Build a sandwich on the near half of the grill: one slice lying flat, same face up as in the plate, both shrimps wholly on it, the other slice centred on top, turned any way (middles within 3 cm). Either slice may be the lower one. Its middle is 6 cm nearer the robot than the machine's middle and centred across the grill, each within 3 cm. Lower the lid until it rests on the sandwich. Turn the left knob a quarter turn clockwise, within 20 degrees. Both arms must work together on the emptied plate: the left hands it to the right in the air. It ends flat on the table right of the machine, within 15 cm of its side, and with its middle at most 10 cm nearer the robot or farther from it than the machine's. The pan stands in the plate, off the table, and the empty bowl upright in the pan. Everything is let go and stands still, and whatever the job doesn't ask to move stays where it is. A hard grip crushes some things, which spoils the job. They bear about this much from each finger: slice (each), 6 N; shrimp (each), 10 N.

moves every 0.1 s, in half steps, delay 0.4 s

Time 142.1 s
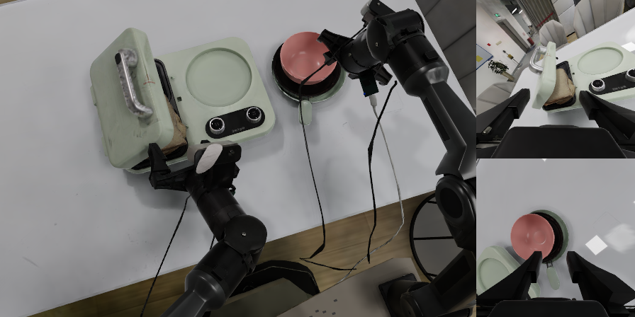C574 R549659348496594533584521449040 L470644299450540577581554524084

L509520498495506503500
L509520498495504503500
L508518500495504503500
L508514502496504501500
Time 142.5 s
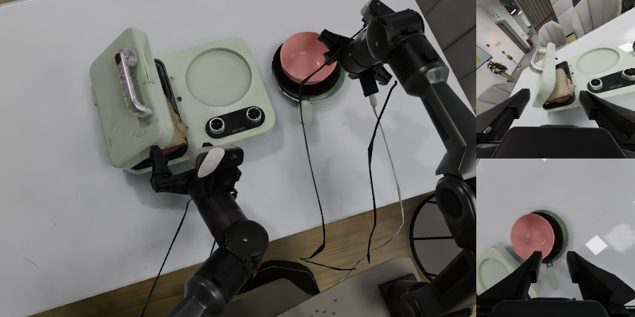C574 R549659348496594533584521449040 L470644298451540577581554523084

L506514502
L506512502
L504510501
L502506501
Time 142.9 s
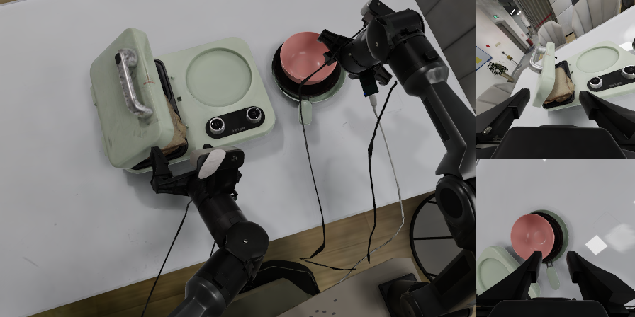C574 R549659348496594533584521449040 L471645298451540577581555522084

hold
hold
hold
hold
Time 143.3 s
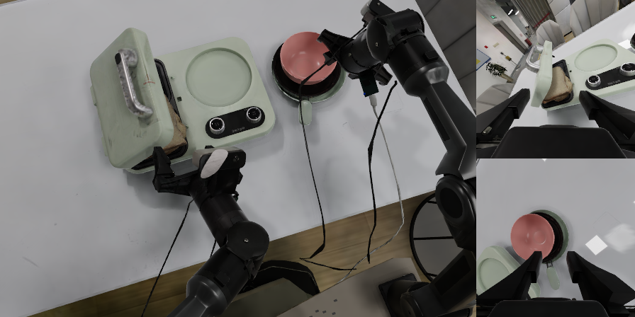C574 R549659348496594533584521449040 L471646298452541577581555520084

hold
hold
hold
hold
